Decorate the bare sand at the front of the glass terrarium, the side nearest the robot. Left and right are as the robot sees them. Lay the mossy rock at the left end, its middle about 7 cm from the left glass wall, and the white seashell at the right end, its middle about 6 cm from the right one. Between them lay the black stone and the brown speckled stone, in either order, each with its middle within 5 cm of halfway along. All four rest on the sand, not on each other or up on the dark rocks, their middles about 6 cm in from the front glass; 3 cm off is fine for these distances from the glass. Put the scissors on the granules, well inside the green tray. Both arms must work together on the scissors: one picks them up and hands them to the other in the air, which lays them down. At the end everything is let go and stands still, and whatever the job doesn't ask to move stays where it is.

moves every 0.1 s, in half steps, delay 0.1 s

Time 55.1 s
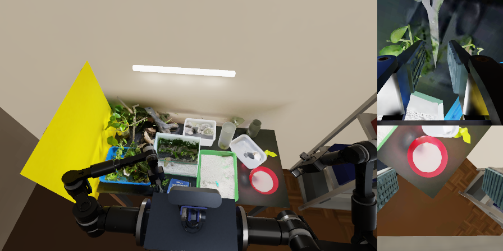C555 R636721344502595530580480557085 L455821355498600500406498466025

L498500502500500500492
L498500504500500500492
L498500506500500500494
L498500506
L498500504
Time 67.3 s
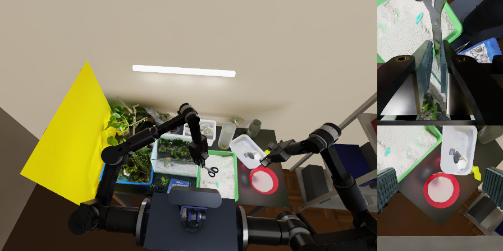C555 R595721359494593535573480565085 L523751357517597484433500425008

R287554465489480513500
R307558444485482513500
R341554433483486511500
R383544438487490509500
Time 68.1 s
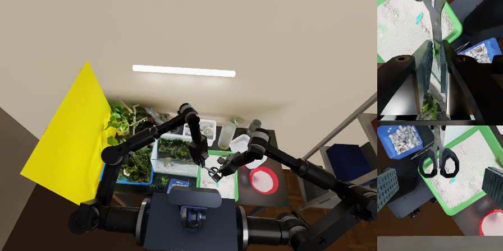C555 R540737344477595520563499578085 L523751357517597484433500425008

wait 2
R495528508500504500500
R481578515500508500500
R477588512
R488546503
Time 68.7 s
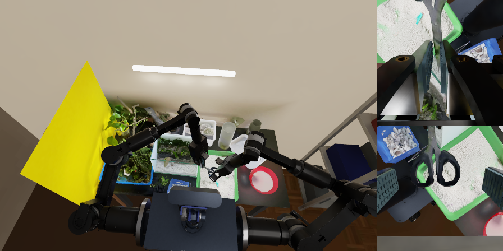C555 R538748346477595521566499575085 L523751357517597484433500425008

R496510500
hold
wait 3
R500500500502500500495
R500500500500500500495
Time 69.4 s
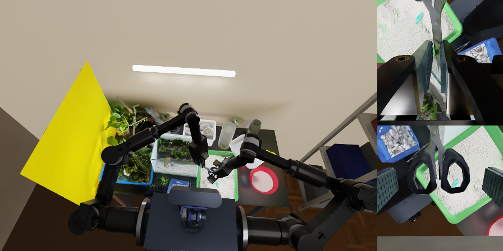C555 R537750347477595521566499575085 L523751357517597484433500425008

R500500500500500500491
R500500500500500500491
R500500500500500500491
R500500498500500500491
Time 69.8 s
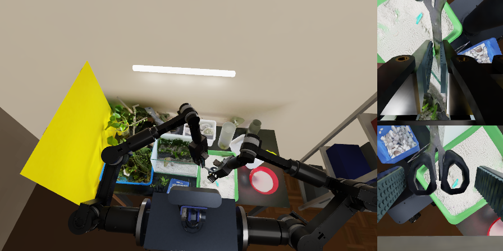C555 R537750347477595521566499575071 L523751357517597484433500425008

R500500500500500500491
R500500500500500500491
R500500500500500500491
R502500500500500500491
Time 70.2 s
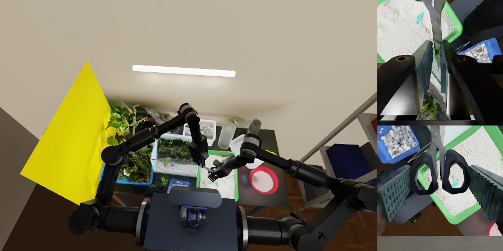C555 R537750347477595521566499575059 L523752358517597484434500425008

R500500500500500500495
R500500500500500500495
R500500500500500500495
R500500500500500500506
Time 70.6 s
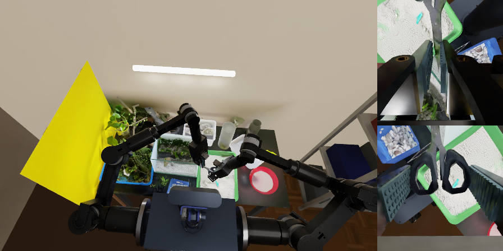C555 R537750346477595521566499575058 L523752358517597484434500425008

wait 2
L500500500500500500519
L500500500500500500519
L500500500500500500516
hold
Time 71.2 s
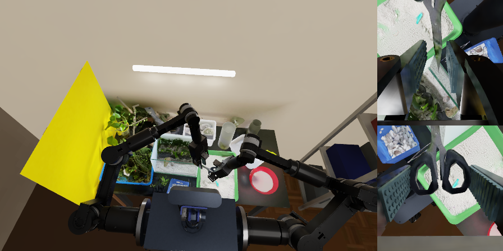C555 R537750346477595521566499575058 L523752357517597484434500425025

hold
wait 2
L485474513
L472448524
L454432533
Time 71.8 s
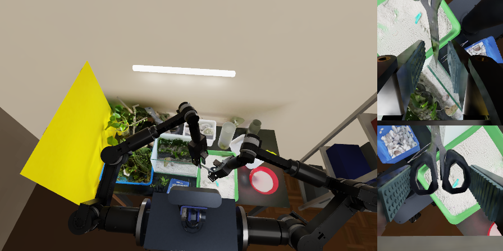C555 R537750346477595521566499575058 L520747359517597484433499426025

L440426536504500498500
L428430535506498498500
L422436532506498498500
L420438532506498496500
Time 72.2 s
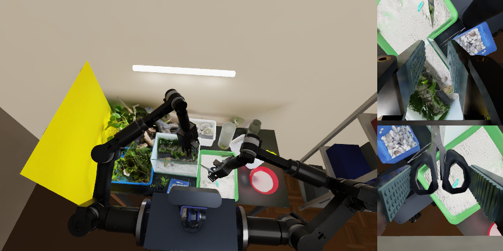C555 R537750346477595521566499575058 L508734366518597486433502425025

L420438532506498496500
L418436532506498496500
L418436532506498496500
L420436532506498496500
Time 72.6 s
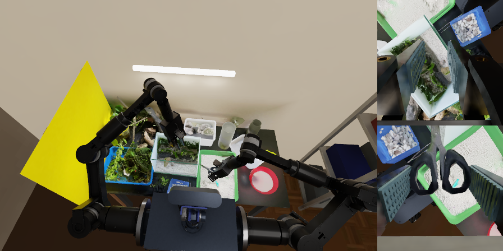C555 R537750346477595521566499575058 L491721372521597490434507425025

L420438532506498498500
L420438530506498498500
L420436530506498496500
L420438530506498496500
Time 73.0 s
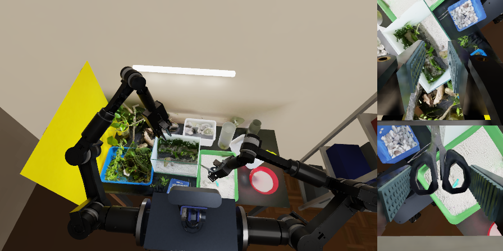C555 R537750346477595521566499575058 L472706379524597495434512426025

L418438532506498496500
L453464519
L488490505
hold
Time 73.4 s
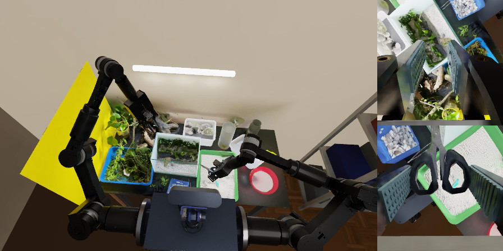C555 R537750346477595521566499575058 L461698384526596498436516425025

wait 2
R500504506500502500500
R501514520502508502500
R501530538502514506500
R504546556503518508500
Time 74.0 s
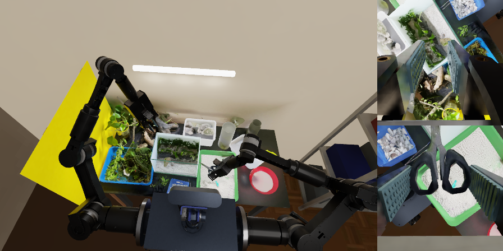C555 R537753351477594523570499572058 L461698383526597498436516425025

R509560568503524510500
R511574573503528512500
R517590573503530512500
R523602569503530510500
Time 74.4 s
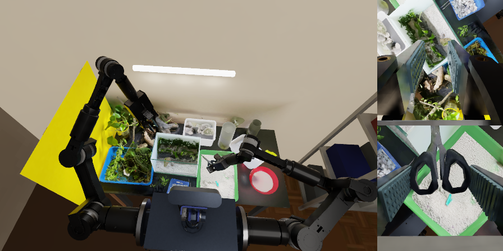C555 R539767367474592531583504556058 L461698383526597498436516425025

R529608562503528510500
R532614550505528510500
R535616536503526508500
R532614520503522508500
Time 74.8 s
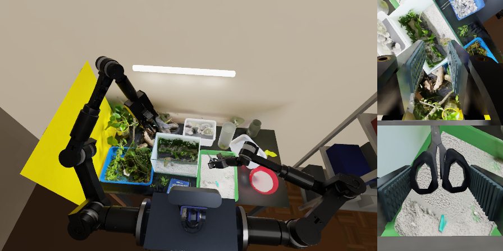C555 R545787377475589538591508540058 L461698383526597498436516425025

R531608508502518506500
R528600496502514504500
R523586490500512504500
R519570485500508504500
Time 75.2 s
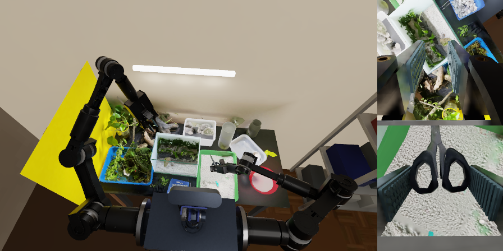C555 R551810379476587544595512527058 L461698383526597498436516425025

R513550485500506504500
R507530489
R504512496
hold
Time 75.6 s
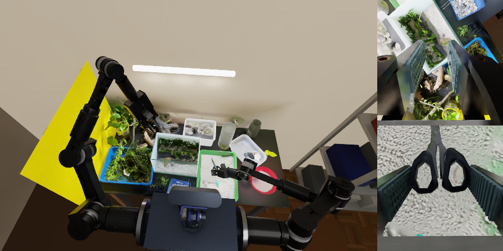C555 R553817377476586545596514525058 L461698383526597498436516425025

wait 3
R500502500
R500504500
R500504500
R500504500
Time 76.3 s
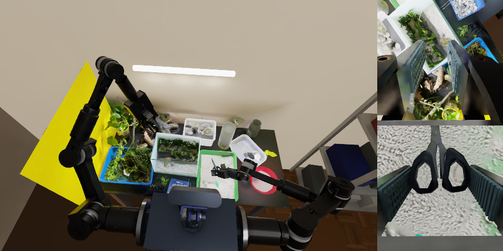C555 R553818377476586544596514525058 L461698383526597498436516425025

R500506500
R500506500
R500506500
R500504500
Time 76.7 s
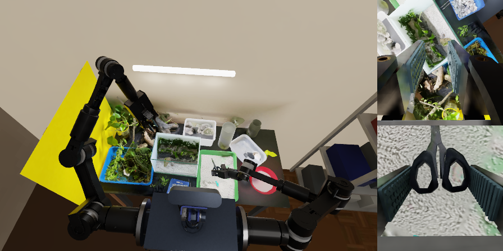C555 R553819377476586545596514524058 L461698383526597498436516425025

R500504500
R500506500
R500506500
R500500500
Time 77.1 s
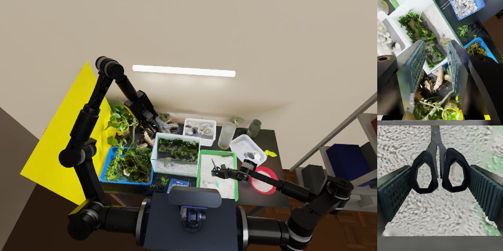C555 R553820377476586545596514524058 L461698383526597498436516425025

R500500500
R502500500
R502498498
R500498500
R500498500500500500524
R500500500500500500524
R500500500500500500519
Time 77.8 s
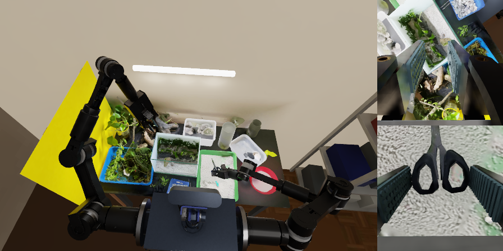C555 R553820377476586545596514524076 L461698383526597498436516425025

R500500498500500500505
hold
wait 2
R503474512
R506446524
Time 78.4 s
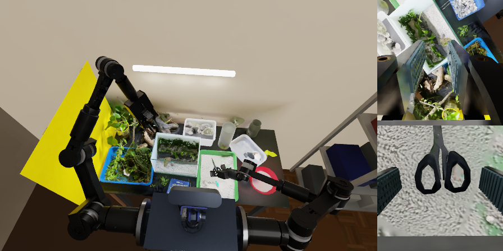C555 R553818377476587544596514524081 L461698383526597498436516425025

R520436533498508502500
R532438532494518502500
R542450527490526503500
R548460523488532505500
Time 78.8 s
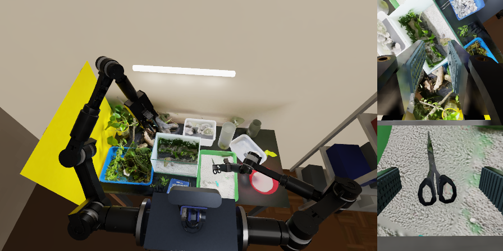C555 R557807382478587543597517516081 L461698383526597498436516425025

R539474517490526503500
R527482512494516500500
R523484510494514502500
R523486510494516502500
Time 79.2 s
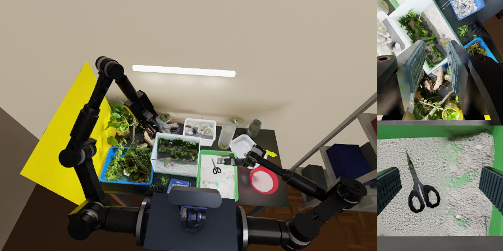C555 R566802386484590540598519496081 L461698383526597498436516425025

R519488507496512500500
R519488507496510500500
R523486508494514502500
R523486510494516502500
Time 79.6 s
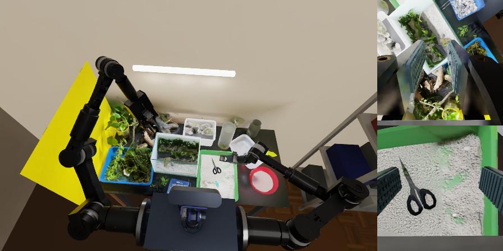C555 R570799388487592538597520485081 L461698383526597498436516425025

R523486508494516502500
R519488507496510502500
R519488507496510502500
R521488509494514502500
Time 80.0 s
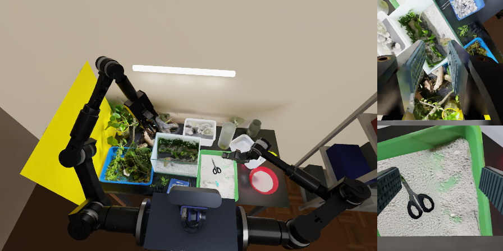C555 R574796389489593536595521476081 L461698383526597498436516425025

R523486510494516500500
R523486508494516500500
R517488507496512502500
R519488507496512502500
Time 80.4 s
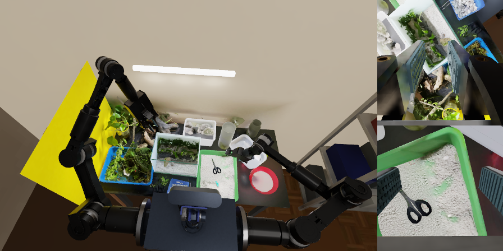C555 R579794391491594533591521465081 L461698383526597498436516425025

R523488506494514502500
R523486508494514500500
R523484510494514500500
R517488507496512502500
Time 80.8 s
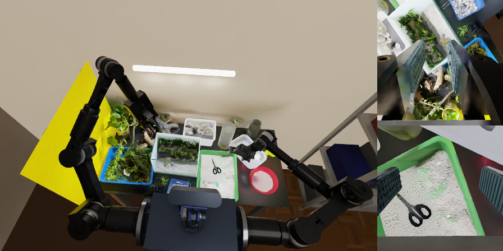C555 R584791392494595530587520455081 L461698383526597498436516425025

R519490507496512502500
R521488507494514502500
R523486510494516502500
R523486508494514502500
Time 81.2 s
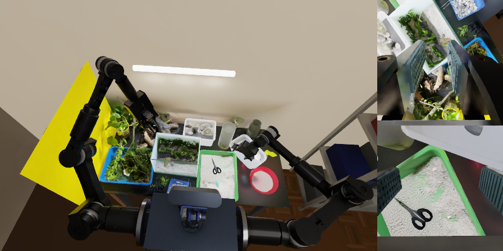C555 R588789394495596527581520444081 L461698383526597498436516425025

R519488507496510500500
R517488507496512500500
R521486509494514502500
R523486508494514502500
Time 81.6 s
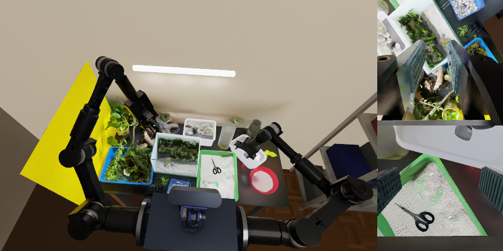C555 R593786396496597523575518436081 L461698383526597498436516425025

R523486508494516502500
R517488507496512502500
R517488507496512500500
R521488507494514500500
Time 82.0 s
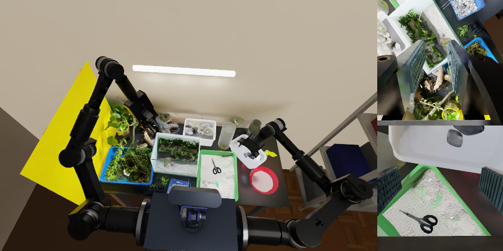C555 R597783397497598520568517428081 L461698383526597498436516425025

R523486508494514502500
R523486508494514502500
R517490507496512502500
R515490507496512502500
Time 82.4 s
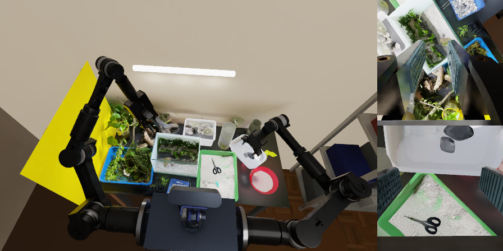C555 R601781399498599517560515421081 L461698383526597498436516425025

R519488507494512500500
R519488507496512500500
R514490505496510502500
R514490505496508502500
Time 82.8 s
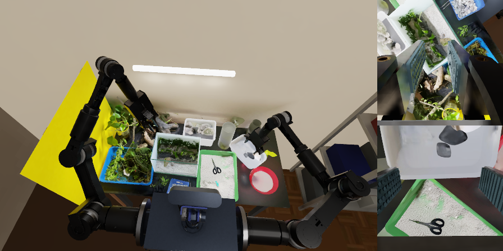C555 R605779400498599514554513416081 L461698383526597498436516425025

R512492505496508500500
R508494503498506500500
R508494503498506500500
R510494503498508500500
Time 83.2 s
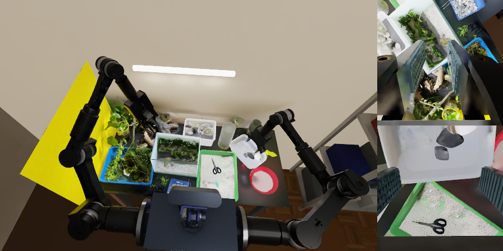C555 R607777401498599511548511413081 L461698383526597498436516425025

R508494503498506502500
R508496503498504502500
R508496503498504500500
R506496502498504500500
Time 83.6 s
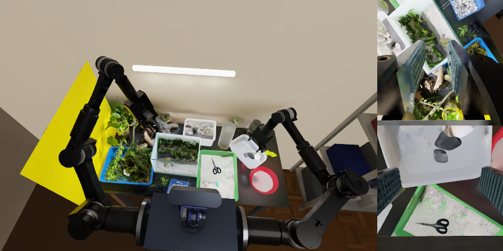C555 R609776402497599510545510411081 L461698383526597498436516425025

R506496502498504500500
R506496502
R504498502498504500500
R504498502
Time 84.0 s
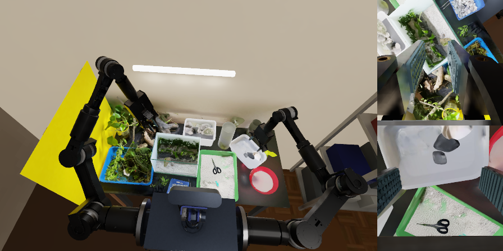C555 R610775402498600509543509410081 L461698383526597498436516425025

R502498502
R502498502500502500500
R504498502498504500500
R504498500
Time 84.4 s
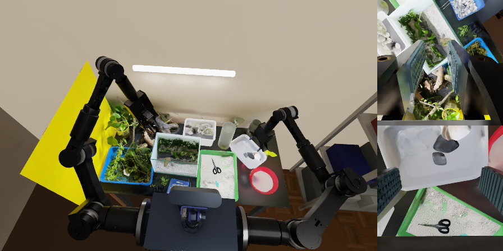C555 R611775403498600508540508409081 L461698383526597498436516425025

R504498500500502500500
R504498502500504500500
R504496502
R504498502498502502500
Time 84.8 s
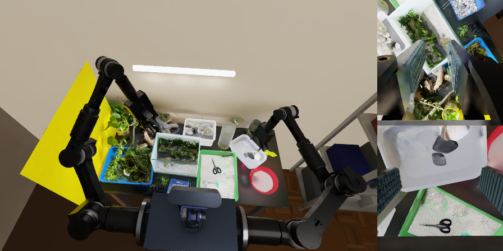C555 R612774403498600508539508408081 L461698383526597498436516425025

R504498502
hold
hold
hold
